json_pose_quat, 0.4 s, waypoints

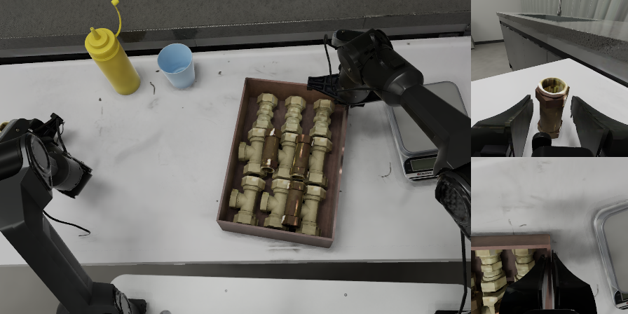R 413 -122 75, 17 -2 -98, -15 -99 0, 4. L 362 570 51, 52 81 -28, 84 -54 0, 47. Camera 4 1 845, 35 11 -93, 4 -99 -11
{"right": {"position": [0.413, -0.122, 0.075], "rotation": [0.005, 0.993, -0.075, 0.087], "gripper": 0.004}, "left": {"position": [0.362, 0.570, 0.051], "rotation": [0.289, -0.702, -0.380, -0.528], "gripper": 0.047}}

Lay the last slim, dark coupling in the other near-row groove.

{"right": {"rotation": [0.006, 0.993, -0.075, 0.088], "gripper": 0.000}, "left": {"rotation": [0.288, -0.702, -0.379, -0.529], "gripper": 0.004}}
